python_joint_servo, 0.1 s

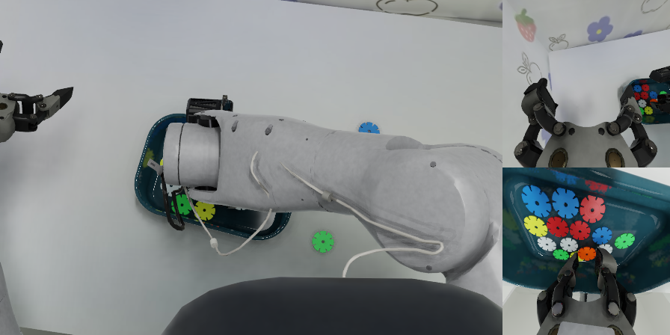R joints 10 -109 -50 -66 95 46 15, 342 90 35, 0 0 -100, 1 -100 0, 30. L joints 83 -84 -117 -118 61 -35 -69, 458 347 219, 79 -21 -57, -27 -96 -2, 121. Camera 187 30 1020, 19 1 -98, 5 -100 0
right.servo_j([0.176, -1.909, -0.866, -1.154, 1.655, 0.798, 0.268])
right.gripper.move(0.030)
left.servo_j([1.448, -1.470, -2.044, -2.053, 1.072, -0.606, -1.213])
left.gripper.move(0.121)

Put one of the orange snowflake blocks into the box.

right.servo_j([0.157, -1.914, -0.876, -1.139, 1.650, 0.793, 0.268])
right.gripper.move(0.019)
